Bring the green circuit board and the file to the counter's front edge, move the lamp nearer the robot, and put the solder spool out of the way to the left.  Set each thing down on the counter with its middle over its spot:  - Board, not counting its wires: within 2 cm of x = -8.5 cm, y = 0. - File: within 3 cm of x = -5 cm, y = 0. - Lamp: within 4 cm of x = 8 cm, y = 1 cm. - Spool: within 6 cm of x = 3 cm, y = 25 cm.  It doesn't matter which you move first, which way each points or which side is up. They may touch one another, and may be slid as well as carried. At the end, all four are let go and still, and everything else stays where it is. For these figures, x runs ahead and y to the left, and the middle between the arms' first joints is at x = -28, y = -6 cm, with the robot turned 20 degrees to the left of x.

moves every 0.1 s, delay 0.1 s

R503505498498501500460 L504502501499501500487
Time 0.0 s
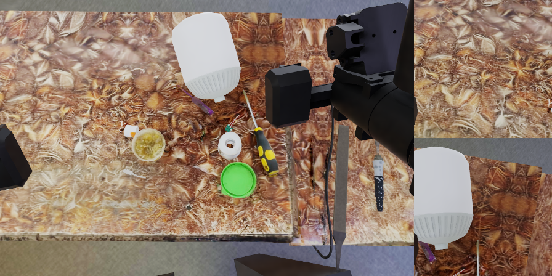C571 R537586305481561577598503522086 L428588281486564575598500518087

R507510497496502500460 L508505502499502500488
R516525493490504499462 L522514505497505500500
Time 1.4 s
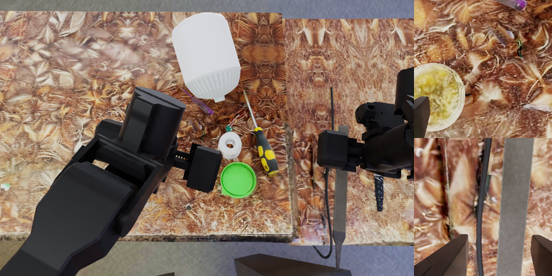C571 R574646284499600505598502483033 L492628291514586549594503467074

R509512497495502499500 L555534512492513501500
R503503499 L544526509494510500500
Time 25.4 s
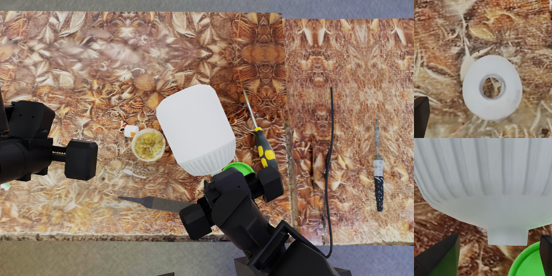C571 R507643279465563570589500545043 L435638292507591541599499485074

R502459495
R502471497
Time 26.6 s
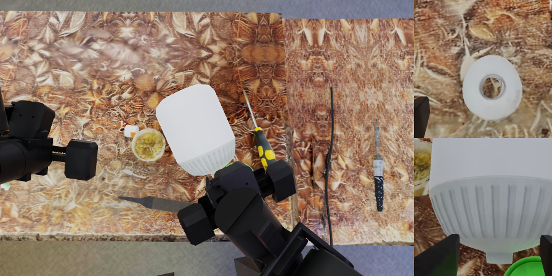C571 R507631278465562570590500544043 L435638292507591541599499485074

hold
hold
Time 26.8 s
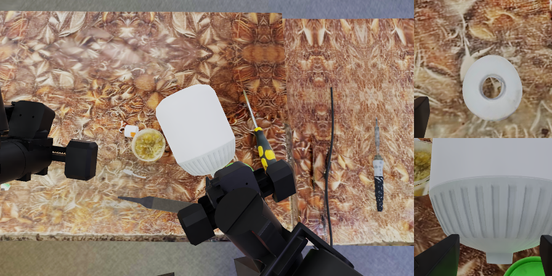C571 R507631278465562570590500544043 L435638292507591541599499485074

hold
hold
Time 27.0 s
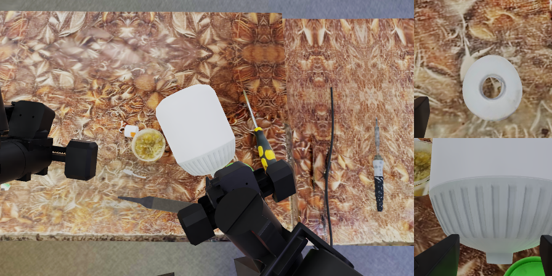C571 R507631278465562570590500544043 L435638292507591541599499485074

done
